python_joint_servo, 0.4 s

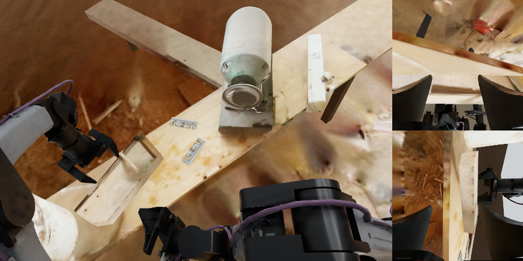R joints 75 132 49 69 10 -75, 191 169 19, 41 88 -25, 30 13 95, 86. L joints -1 128 95 -62 4 -42, 372 273 19, -9 -7 -99, 67 -74 -1, 85. Camera 14 -8 670, 52 1 -85, -24 -96 -15
right.servo_j([1.314, 2.310, 0.858, 1.197, 0.169, -1.312])
right.gripper.move(0.086)
left.servo_j([-0.009, 2.231, 1.660, -1.090, 0.065, -0.737])
left.gripper.move(0.085)

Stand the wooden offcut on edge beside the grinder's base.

right.servo_j([1.314, 2.311, 0.861, 1.197, 0.166, -1.307])
right.gripper.move(0.087)
left.servo_j([-0.150, 2.084, 1.467, -1.047, 0.040, -0.540])
left.gripper.move(0.086)
